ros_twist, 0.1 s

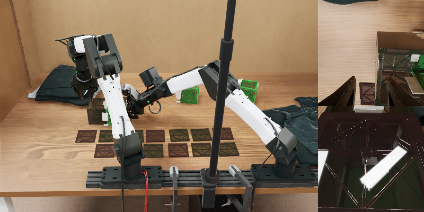R 359 308 45, 1 85 -53, 100 0 1, 77. L 368 450 101, 3 2 -100, 1 -100 -2, 35. Camera -862 171 862, 84 -1 -54, -1 -100 0

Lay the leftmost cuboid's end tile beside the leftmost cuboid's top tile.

right_twist: {linear: {x: 0.000, y: 0.000, z: 0.000}, angular: {x: 0.00, y: 0.00, z: 0.00}}
right_gripper: {position: 0.068}
left_twist: {linear: {x: 0.003, y: 0.003, z: -0.032}, angular: {x: 0.00, y: -0.05, z: -0.02}}
left_gripper: {position: 0.035}
